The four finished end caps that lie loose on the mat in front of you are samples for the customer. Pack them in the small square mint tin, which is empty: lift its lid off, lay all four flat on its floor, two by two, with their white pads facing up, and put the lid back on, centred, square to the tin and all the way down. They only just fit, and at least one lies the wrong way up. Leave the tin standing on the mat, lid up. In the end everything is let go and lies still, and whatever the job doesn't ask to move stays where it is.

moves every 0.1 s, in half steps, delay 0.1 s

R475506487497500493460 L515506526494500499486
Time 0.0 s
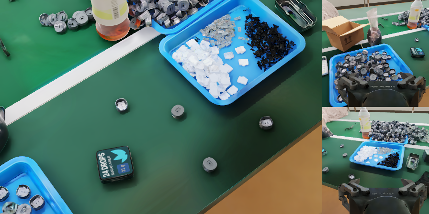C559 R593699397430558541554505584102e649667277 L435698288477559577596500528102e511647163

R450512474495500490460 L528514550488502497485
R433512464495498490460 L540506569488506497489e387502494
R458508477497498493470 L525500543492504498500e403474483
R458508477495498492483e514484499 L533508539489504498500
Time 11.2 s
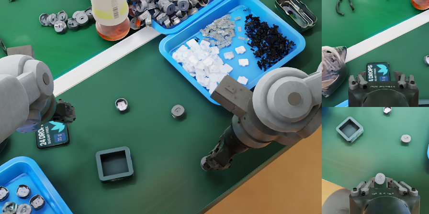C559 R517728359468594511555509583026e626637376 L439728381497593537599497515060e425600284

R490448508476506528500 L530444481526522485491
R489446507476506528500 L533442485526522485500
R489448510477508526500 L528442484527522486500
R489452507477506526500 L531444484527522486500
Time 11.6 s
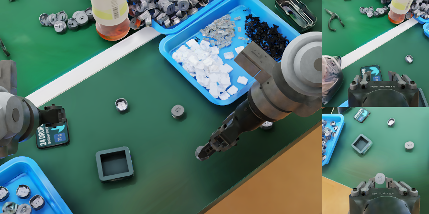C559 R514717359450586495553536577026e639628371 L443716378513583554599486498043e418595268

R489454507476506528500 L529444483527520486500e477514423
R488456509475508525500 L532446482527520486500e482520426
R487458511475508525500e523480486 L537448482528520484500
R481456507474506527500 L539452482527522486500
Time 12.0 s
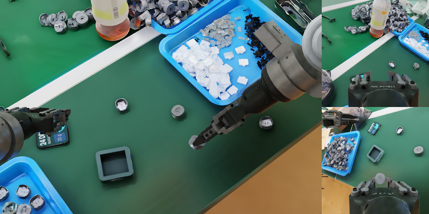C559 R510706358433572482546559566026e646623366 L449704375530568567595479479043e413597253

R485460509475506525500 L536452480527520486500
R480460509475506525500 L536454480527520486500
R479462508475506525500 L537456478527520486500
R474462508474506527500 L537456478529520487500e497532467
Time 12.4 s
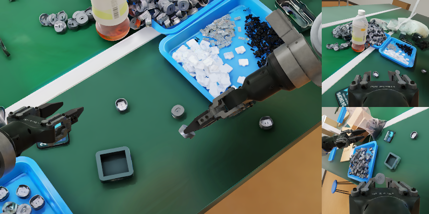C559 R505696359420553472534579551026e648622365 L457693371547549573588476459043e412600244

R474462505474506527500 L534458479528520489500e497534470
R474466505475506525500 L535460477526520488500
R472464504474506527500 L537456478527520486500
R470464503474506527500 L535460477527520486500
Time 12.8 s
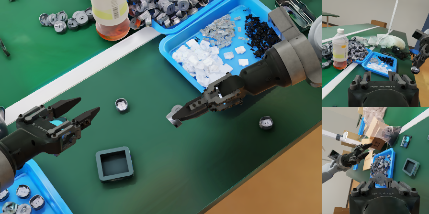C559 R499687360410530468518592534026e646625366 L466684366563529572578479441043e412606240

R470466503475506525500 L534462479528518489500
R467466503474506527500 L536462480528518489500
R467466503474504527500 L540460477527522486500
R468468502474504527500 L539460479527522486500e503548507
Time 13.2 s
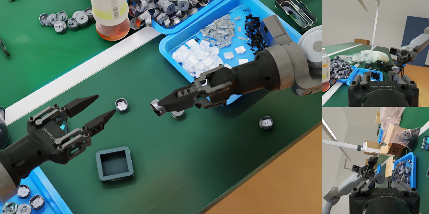C559 R493678360405505468500599515026e642632368 L475675360575507566566486426043e412611241

R469464505474506527500 L536462480528520489500e505554503
R477476500480504518500 L518476490516510493500
R486486501488502512500 L503494502
R489488503492502509500 L498498503
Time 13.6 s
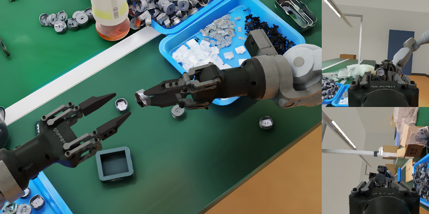C559 R487672360405484472484599500025e636639369 L481669357582493557556493418043e413618242

R492492502493502507500 Le503518488
R493492500494502506500 Le502520485
R495494501494502506500 L496498502
R493492500494500506500
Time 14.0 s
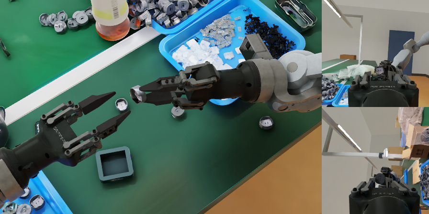C559 R486670361406478474479598495025e634641369 L480669357582493557556493418043e413620241

R495494501495500504500
R497496501
Le502514489
Le502514489
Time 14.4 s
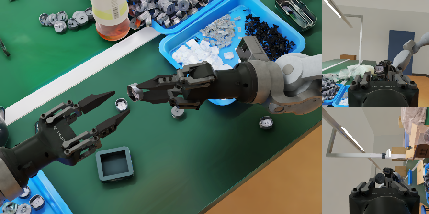C559 R485668361407475474476597493025e632643370 L480669357582493557556493418043e413621241

hold
hold
hold
L509494508
L518488516
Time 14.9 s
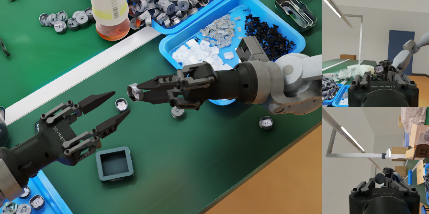C559 R485669361407475475476597493025e632643369 L480669357582493557557493418043e413622240

L526492516
L525496513e503520502
L518500509e505524496
L513498506
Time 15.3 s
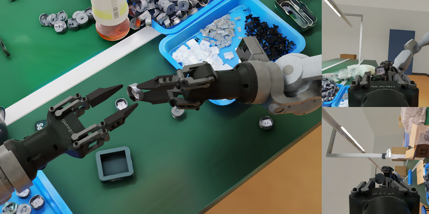C559 R485669361407475475476597493025e632643369 L484668360582494557557493418043e413624241

L508498502501500498478
L507498500501500498478
L504500500500500500484
L503498502500500500494
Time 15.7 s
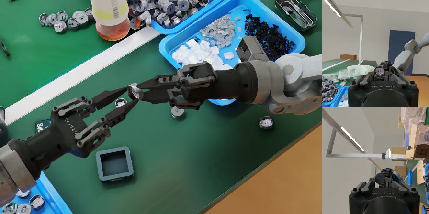C559 R485669361406475475476597493025e632643369 L485668360582493557557493418028e414625241

L503498502500500500494
L502498501500500500494
R501500498500500500517 L503498499500500500504
R499500497500500500517
R498500499500500500512
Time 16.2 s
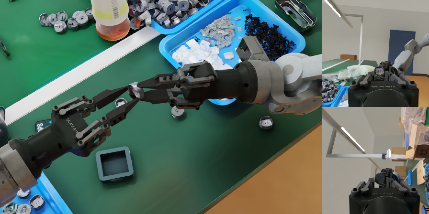C559 R485668361407475475476597493034e632643369 L485668361582493557557493418028e414625241

hold
hold
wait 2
R513504510 L495500497
R526508518 L490498494
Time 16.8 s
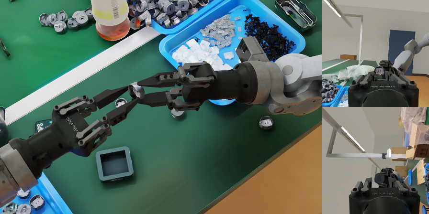C559 R485668361407475475476597493041e633643369 L485668360582493557557493418028e414625240

R528524527510498487500 L487522499491496511500
R521538527522496476500 L485546505479494522500
R518534532527496475500 L488550504477494526500e497484477
R518532532526496473500 L491548504478492524500e498490480
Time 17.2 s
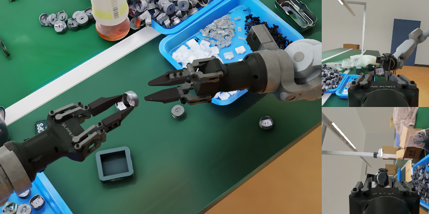C559 R489675365405488471487599502041e636638369 L482675360580508559560492420028e413622238

R517532529526496473500 L491548504476492523500
R517528529527496475500 L493548503477494526500
R517530527526494473500 L491548506477494526500
R518530528526494473500 L493550503477494526500
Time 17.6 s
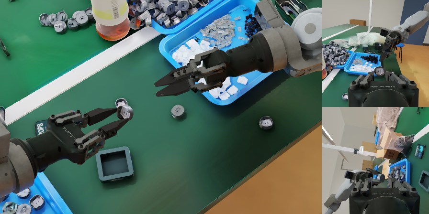C559 R493683371406514468507598521041e639631370 L479687361572534560567490426028e413619236

R516530528527494475500 L495550504477494526500
R517530527526496473500 L498550503478494524500e500502519
R515532526526496473500 L498550503478494524500e500506523
R514532523526494473500 L501550503476494523500
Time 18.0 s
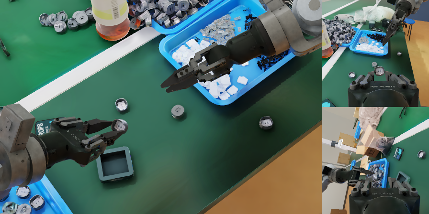C559 R497691377413539470526588539041e640627371 L476699362560557556573490432028e412617240

R513532522526494473500 L502550504477494526500
R512532519525494475500 L498550503477494526500
R511534516525492475500e481478519 L500552500475496525500
R511538516526492473500e475476522 L500552504477494526500
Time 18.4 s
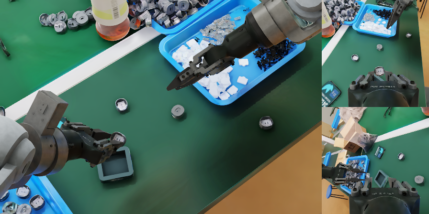C559 R500700382424560477540573556041e638624372 L475711362544577546578493438028e413617249

R509538515527494472500 L497554505477494526500
R509538512526494473500 L496554502477494526500
R506538509525492475500 L492554505477492526500e530438612
R506540509526492473500 L491554504476494528500e545412633
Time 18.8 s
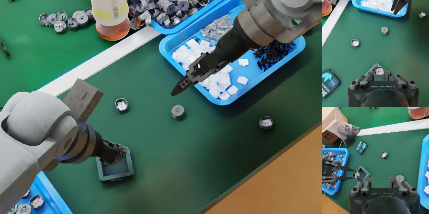C559 R503709387439578488551551569041e633621377 L476723362527590533582497443028e416616264

R505542508526494473500e449478530 L484532504486498519500
R504542505526494473500e443474531 L485508505498498508500
R506538506523494474500 L487502502e509466515
R502532504517494480500 Le516456524
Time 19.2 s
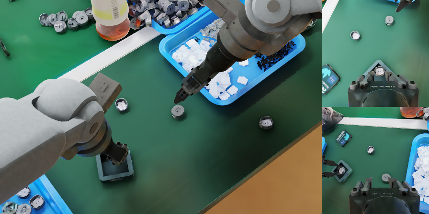C559 R505718390456590502556526579041e623619382 L474728362517595526584500445028e421606279

R502526504515494483500 L496498502
R502514504508496491500e466472514
R499510502507498493500e466464514 Le517462522
R504512512511498490500 Le523450531
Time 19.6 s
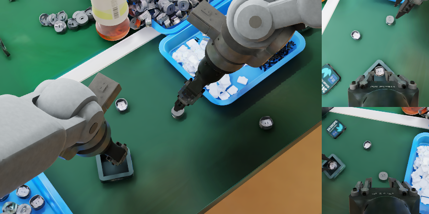C559 R505723390465593508556513582041e615617385 L474728362517595526584500445028e423601281

R503514502508498491500 L493498503
R502512504507498493500
R501510503506498494500e468472511 Le524458526
R502510504506498494500e463466510 Le530450532
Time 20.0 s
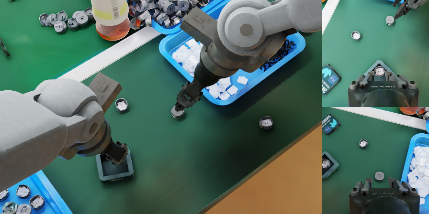C559 R506726391471595513556506583041e610615386 L474728362517595526584500445028e425597284

R503508507507498493500 L495496501
R501506505506500494500
Le517474518
Re492486502 Le519474519
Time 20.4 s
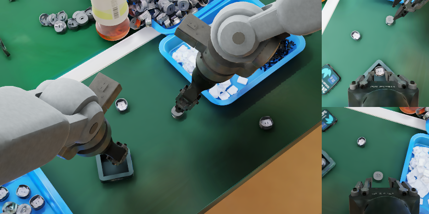C559 R506727391474595517555500583041e605611388 L474728362516595526584501445028e427592287

Re495486501
hold
hold
hold
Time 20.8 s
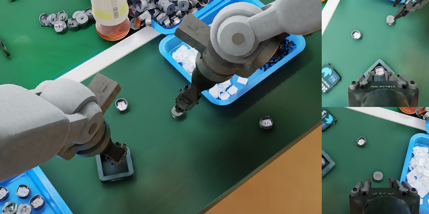C559 R506727391474595517555500583041e604610388 L474728362516595526584501445028e429590289

hold
hold
hold
hold
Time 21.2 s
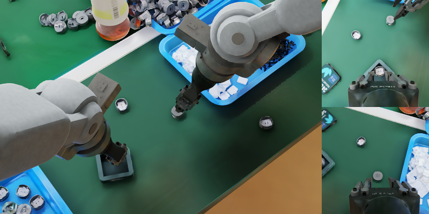C559 R506727391474595517555500583041e604610388 L474728362516595526584501445028e430589289

hold
L507500511
L515502521
L508504517
L499506506e517488518
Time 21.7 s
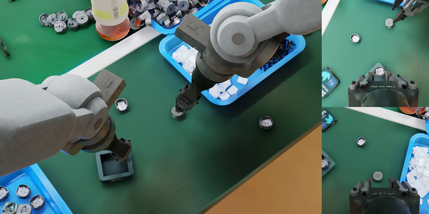C559 R506727391474595517555500583041e604610388 L476728364517595526583501445028e431589291

L496508502e517486518
L493506503
L493508503
L496508502
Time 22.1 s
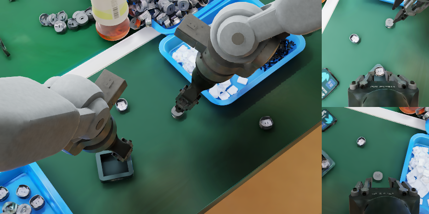C559 R506727391474595517555500583041e604610388 L476729365517595526583501445028e433588294

L498512499
L498516499
L498518496
L497520493
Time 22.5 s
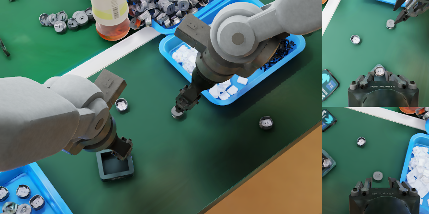C559 R506727391474595517555500583041e604610388 L476730366517595527584501445028e433589294

L497518493497500501514e506504509
L498514492497500501506e506502509
L499508495
hold
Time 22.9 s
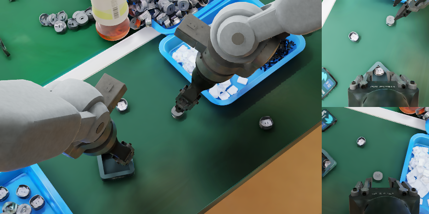C559 R506727391474595517555500583041e604610388 L476732365517595526583500445035e434589295

hold
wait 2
L497486501
L497472501
L497466528500500500509
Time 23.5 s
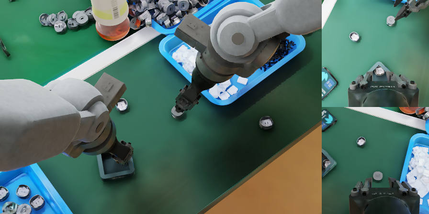C559 R506727391474595517555500583041e604610388 L475731365516595526584501445034e435589295

L499472556500502500509
L494476567502500501507
L488484570
L489492568
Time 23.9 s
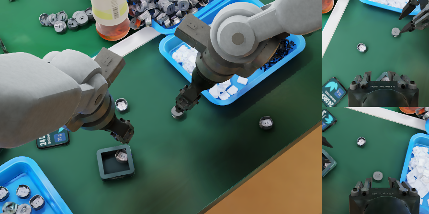C559 R506727391474595517555500583041e604610388 L475726374517595526583500445042e437587298

L491496565
L491496541
L492502533
L496508530
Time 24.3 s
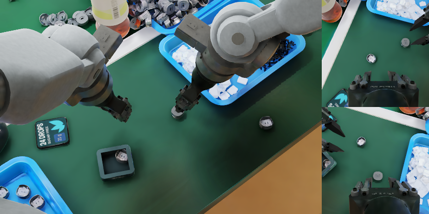C559 R506727391474595517555500583041e604610388 L474725385517595526584501445043e442590303

L497508531
L496504526
L496502521e501518505
L497502517e501516503
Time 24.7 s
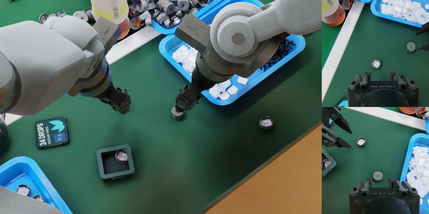C559 R506727391474595517555500583041e604610388 L473727390516595526583501445043e444593306

L499502513
L497502512
L500504512
L498504511
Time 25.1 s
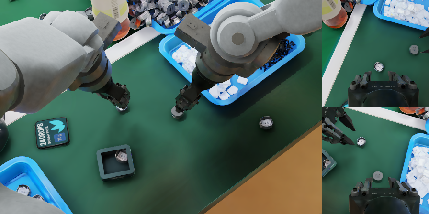C559 R506727391474595517555500583041e604610388 L473727393516595526584501445043e445595307

L499502509
L500502504
hold
hold
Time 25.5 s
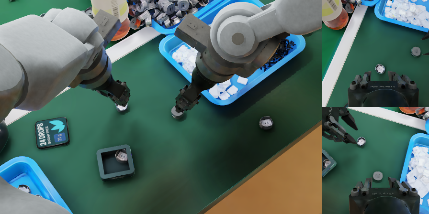C559 R506727391474595517555500583041e604610388 L473727395516595526584501445043e446596308

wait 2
L509514505
L515528514
L513532510
L501524505
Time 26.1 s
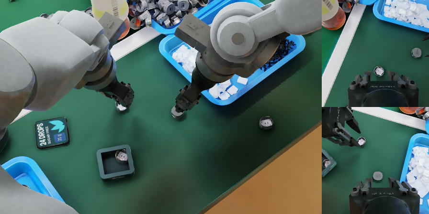C559 R506727391474595517555500583041e604610388 L475731396517595526583500445043e447599309

L495514504
L499508502e493516496
L501502503501502498478e491512495
L499500502501500498478
